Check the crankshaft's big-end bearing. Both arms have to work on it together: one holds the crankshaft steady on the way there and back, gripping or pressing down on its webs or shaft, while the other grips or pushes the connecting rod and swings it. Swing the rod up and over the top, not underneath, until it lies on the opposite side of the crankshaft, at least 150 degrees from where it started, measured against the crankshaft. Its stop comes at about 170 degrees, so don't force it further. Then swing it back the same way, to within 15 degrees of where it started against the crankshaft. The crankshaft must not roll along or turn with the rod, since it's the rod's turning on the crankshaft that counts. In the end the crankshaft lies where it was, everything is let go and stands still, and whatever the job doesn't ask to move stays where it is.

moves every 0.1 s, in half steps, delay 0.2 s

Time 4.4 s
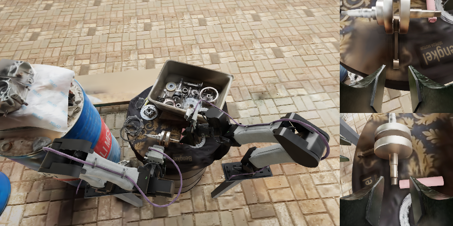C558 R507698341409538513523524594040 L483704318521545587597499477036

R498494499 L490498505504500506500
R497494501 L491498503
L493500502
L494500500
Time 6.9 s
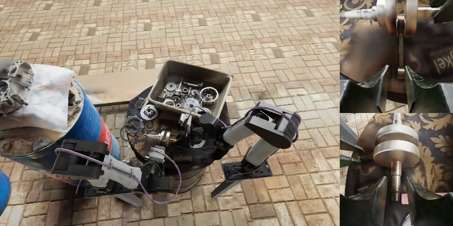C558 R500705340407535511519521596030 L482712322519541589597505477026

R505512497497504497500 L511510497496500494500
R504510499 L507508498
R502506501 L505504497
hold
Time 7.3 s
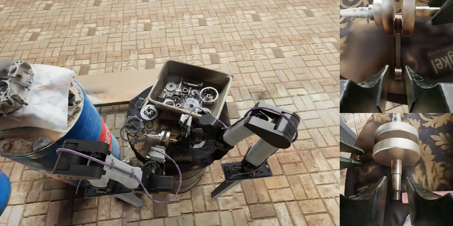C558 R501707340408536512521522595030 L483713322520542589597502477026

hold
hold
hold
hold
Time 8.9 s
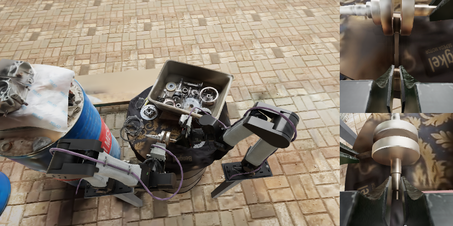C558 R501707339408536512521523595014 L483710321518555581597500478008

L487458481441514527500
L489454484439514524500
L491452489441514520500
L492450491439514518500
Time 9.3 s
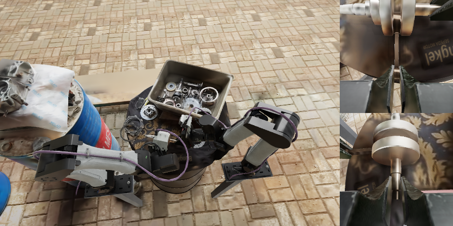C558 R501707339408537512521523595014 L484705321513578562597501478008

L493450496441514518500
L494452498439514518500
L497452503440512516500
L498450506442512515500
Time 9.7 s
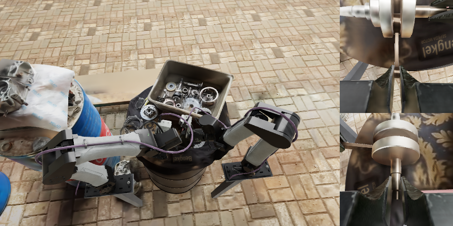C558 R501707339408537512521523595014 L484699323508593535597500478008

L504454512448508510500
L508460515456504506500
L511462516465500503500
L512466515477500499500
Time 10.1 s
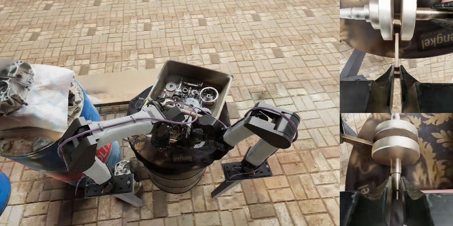C558 R501707339408537512521522595014 L485696326501600507597501478008

L509476503488498498536
L508484496496496494536
L504492489497494497525
L499498483496494499500
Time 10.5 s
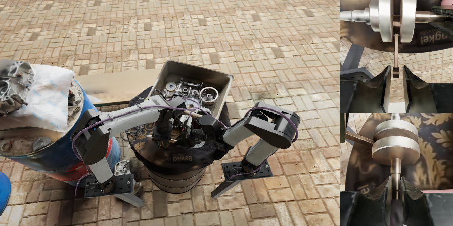C558 R501707339408537512521522595014 L486694328499600499598500478043

L498502480496494499500
L497506478496492499500
L500500481497494497500
L503494484497450495500
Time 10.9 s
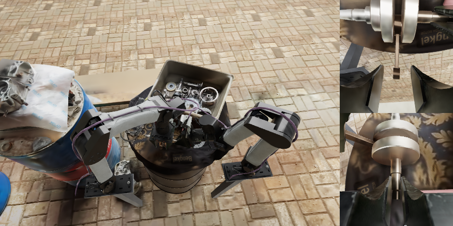C558 R501707339408537512521522595014 L485696327498600497598501481044

L506488487499406496500
L506486489499368496500
L508482494501348496500
L509482497501338496500
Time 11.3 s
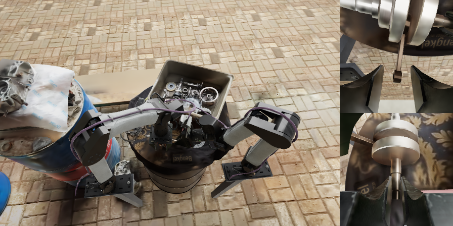C558 R501707339408537512521522595014 L484697326498600497599503512044

L511484499501334498500
L508486501499378496500
L508486501499424496500
L507488498499460496500
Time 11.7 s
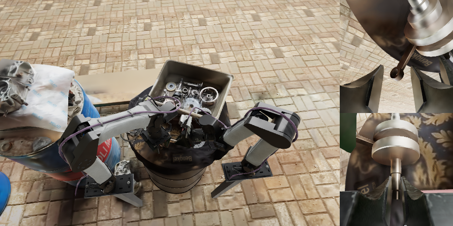C558 R501707339408537512521522595014 L485696326499600498566502575044

L506488496497478495500
L504488493497488495500
L503488492497492495500
L501488492
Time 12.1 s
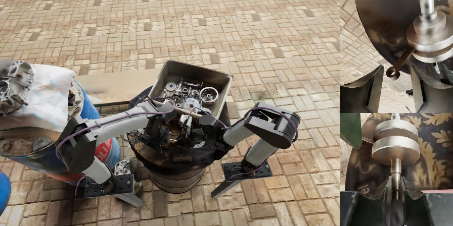C558 R501707339408537512521522595014 L486696327499600498553502585044

L501492492
L499498491
L496500492
L496502494
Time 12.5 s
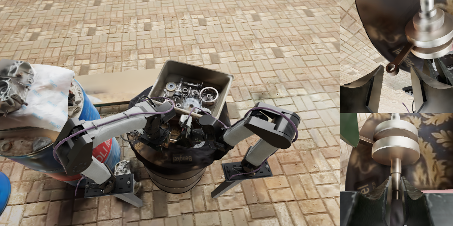C558 R501707339408537512521522595014 L486695327502600498551500586044

L497500497
L497500497
L497500497
L497500497
L497500497
L496500499
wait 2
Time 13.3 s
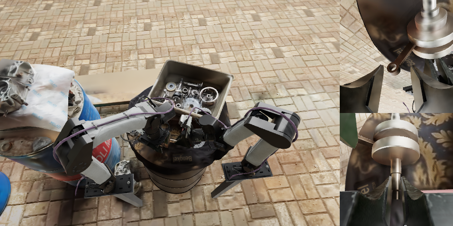C558 R501707339408537512521522595014 L486695326502600497551501586044

hold
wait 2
L504506514500502500494
L505512529502502501494
L511504537489494494500
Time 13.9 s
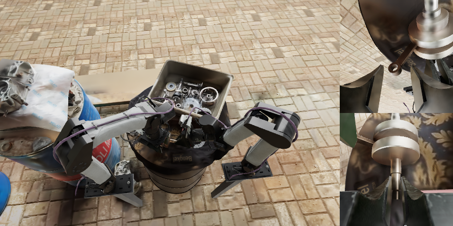C558 R501707339408537512521522595014 L486695326501600497551502586042

L522494543480484489500
L532484557472480484500
L539484572471476480500
L540492589472474478500
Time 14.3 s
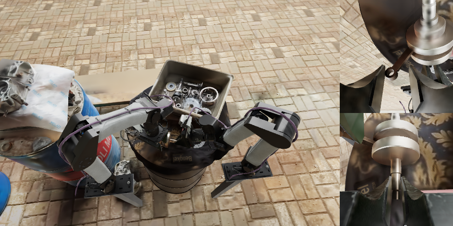C558 R501707339408537512521522595014 L485695330503599486546511588038

L539500593472474476500
L534504568481482481500
L527510551480486483500
L523512539480488485500
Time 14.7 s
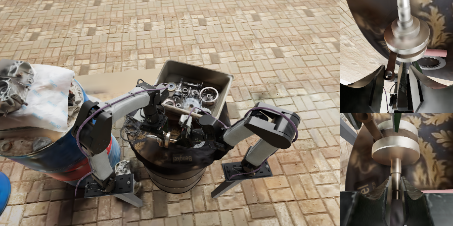C558 R501707339408537512521522595014 L488694343514595473534521592039

L522512543480488485500
L518512540485488487500
L515512532487490487500
L513512525487490489500
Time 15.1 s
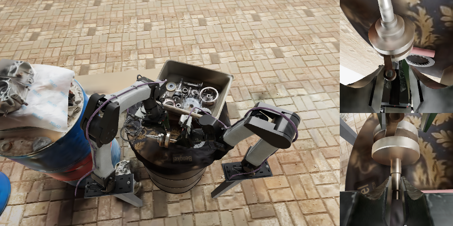C558 R501707339408537512521522595014 L490696348521592466529528592039

L511514525487490489500
L509516524486490491500
L507516523486492491500
L506516525488492492500
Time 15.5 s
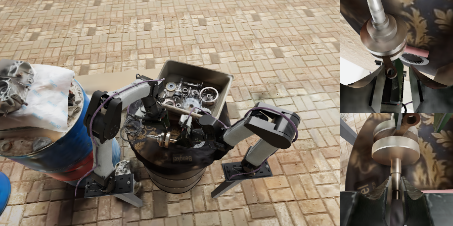C558 R501707339408537512521522595014 L490697351526589462526532591039

L506514521488492492500
L506512515491494495500
L507508511493496496500
L506506508495498496500
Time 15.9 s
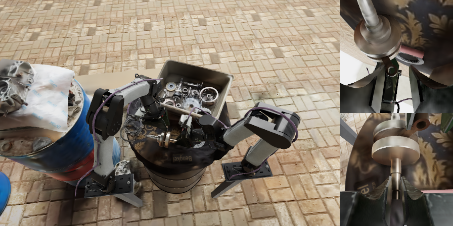C558 R501707339408537512521522595014 L490698353529586459524535591039

L506508508
L506508508
L504508506
L503504503
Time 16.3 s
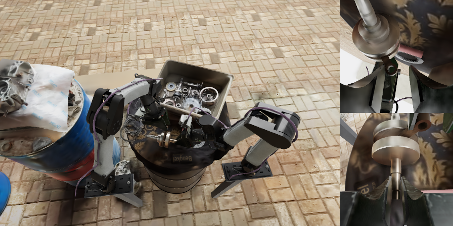C558 R501707339408537512521522595014 L491699354530586458524536590038

hold
hold
hold
hold
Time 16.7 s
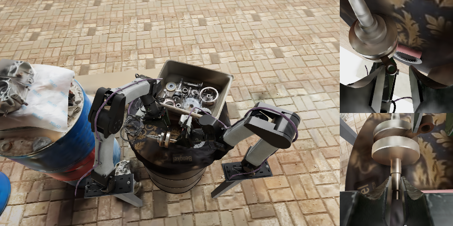C558 R501707339408537512521522595014 L491699354531585458524536590038

hold
L483492475507506504500
L466486451512512508500
L460482442516514509500
L466466444528518509500
L472462440534524513500
L472474421534526518506
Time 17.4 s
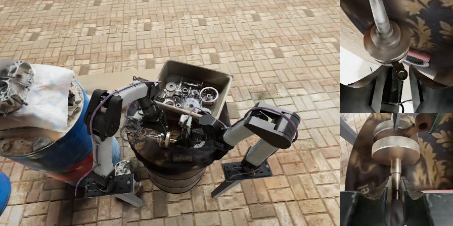C558 R501707339408537512521522595014 L487697348529587459526534590039

L472488408532528519506
L470512406531526521511
L471528417534524520507
L473548434534522520505
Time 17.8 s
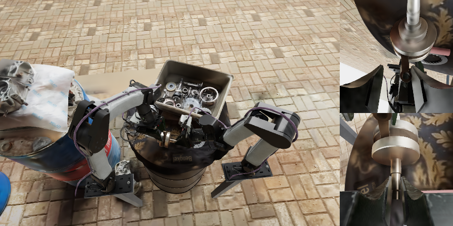C558 R501707339408537512521522595014 L485693335520593469537522590047

L477556454534518518500
L484548480529512514500
L489544501532510511500
L494536513535508508500
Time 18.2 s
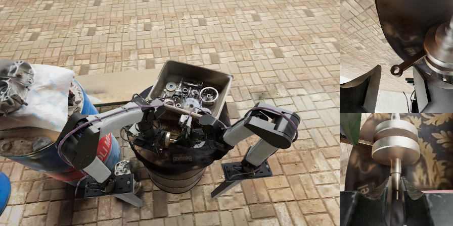C558 R501707339408537512521522595014 L482699321508596474547519586052

L496534513534508505500
L495528515533506503500
L497522516531506502500
L497518514531506502500
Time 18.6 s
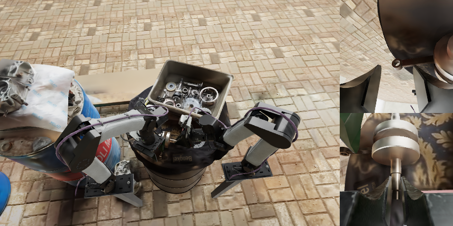C558 R501707339408537512521522595014 L480705320503598481552515584052

L498516512531506502500
L497514509529506501500
L496514511529506501500
L499510515527502501500
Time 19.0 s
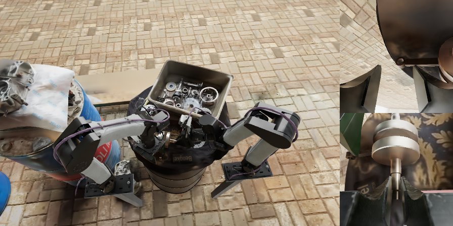C558 R501707339408537512521522595014 L479707318500599487556511582052

L500506519523500499500
L501502522522498499500
L501502522520498498500
L502502520518498497500
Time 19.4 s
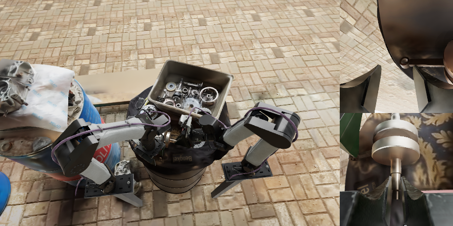C558 R501707339408537512521522595014 L479708317498600490558509581052

L502500520518498497500
L503500516516498497500
L503500511511498497500
L502502507506498500500
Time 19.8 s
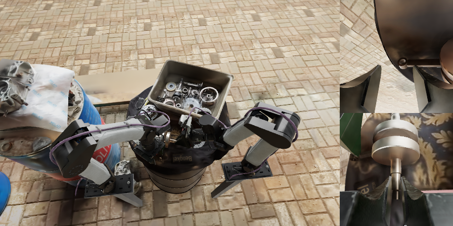C558 R501707339408537512521522595014 L479708319499600496557504582052

hold
hold
hold
hold
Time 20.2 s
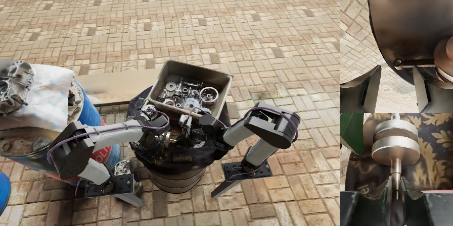C558 R501707339408537512521522595014 L479708320499600499557501583052

hold
R499500502499500502531 L499488497
R499500502499500502531 L499476497
R504490499499500502526 L495450496
R506478494499494504500 L494424494
R519450494499492504500 L485402489
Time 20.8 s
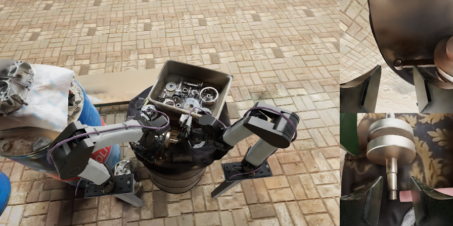C558 R501708341409538515525521594044 L479707320499600499557501582052

R532424494499492504500 L473398480
R544408489499490504500 L459408472494502506500
R549414478496484501500 L451416469491502508500
R539462466489480494500 L458444473491500508500
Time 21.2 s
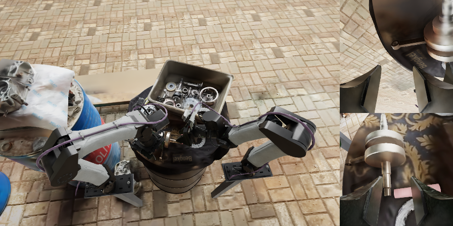C558 R505695345408533522530519594044 L479693320503600502556496582052

R525502458486478491500 L469468479491502508500
R511524453484478491500 L478484484492502506500
R506516458489480494500 L486488491494502504500
R501506465494482500500 L489486494
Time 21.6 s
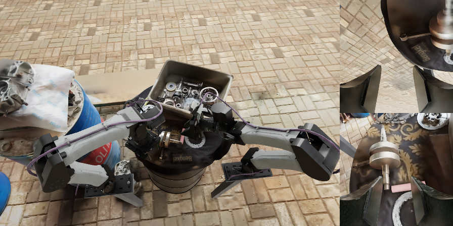C558 R510690346409536521530520593044 L476688317501600501556499583052

R498498468495482503500 L491486495
R496494473497484503500 L492488497
R497494478499486504500 L497492497
R496492486499490504500 L499496497
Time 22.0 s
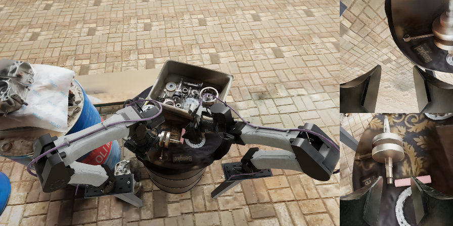C558 R510692343409538517526522594044 L475686317500600500557501582052

R497492491501494504500
R499496497
hold
hold
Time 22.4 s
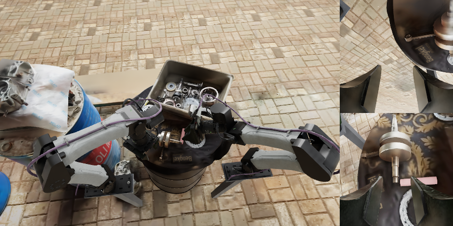C558 R510691341408536512522523595044 L474686317499600499557501582052

hold
hold
hold
hold
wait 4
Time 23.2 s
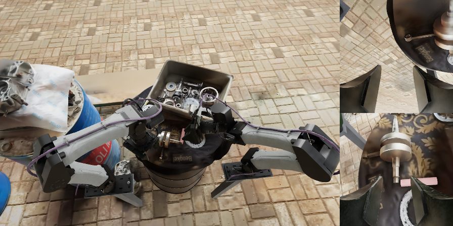C558 R510690341408536512521522595044 L474686317499600499557501582052

hold
R500504500
R503504499
R503506499
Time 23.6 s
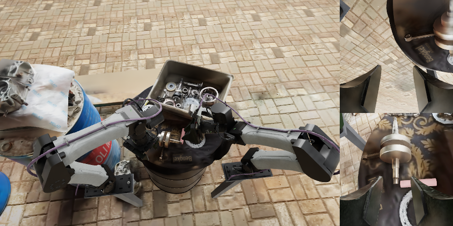C558 R510690341407535512521522595044 L474686317499600499557501582052

done
